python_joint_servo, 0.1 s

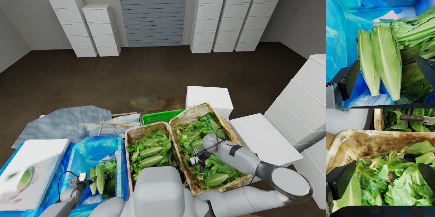R joints -70 -37 36 127 46 -15 -64, 274 -249 610, -6 13 -99, 96 27 -2, 91. L joints 8 34 67 -121 -93 9 -3, 276 547 476, 57 10 -82, 18 -98 0, 79. Camera -78 -18 1616, 68 -1 -73, -4 -100 -2
right.servo_j([-1.218, -0.645, 0.632, 2.217, 0.803, -0.258, -1.120])
right.gripper.move(0.091)
left.servo_j([0.138, 0.591, 1.177, -2.107, -1.627, 0.163, -0.060])
left.gripper.move(0.079)

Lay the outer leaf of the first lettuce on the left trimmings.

right.servo_j([-1.075, -0.614, 0.474, 2.225, 0.733, -0.201, -1.177])
right.gripper.move(0.092)
